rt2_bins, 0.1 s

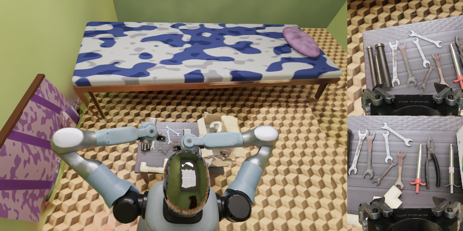R 376 -22 174, 28 8 -96, 8 -100 -6, 95. L 436 150 209, 35 -6 -93, -17 -99 0, 95. Camera -116 40 1278, 57 0 -82, 2 -100 1

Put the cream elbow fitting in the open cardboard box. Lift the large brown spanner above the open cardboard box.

0 125 132 119 128 123 149 123 136 127 114 128 130 135 127
